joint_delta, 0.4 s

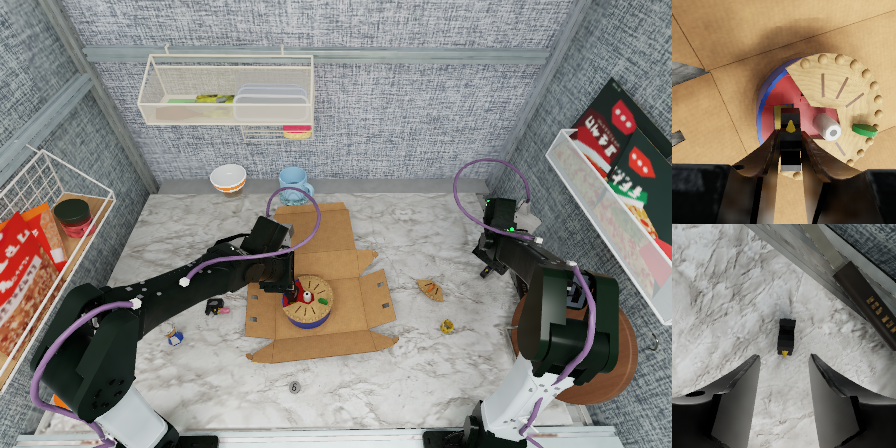R joints -12 104 69 -17 27 31, 415 -456 83, 43 -56 -71, -79 -61 0, 40. L joints -32 99 66 -25 2 -26, 336 80 89, 45 -31 -84, -17 -95 26, 16. Camera -76 -17 806, 65 -2 -76, -2 -100 1

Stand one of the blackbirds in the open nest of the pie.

R500500500500500500499 L504503489511502502484
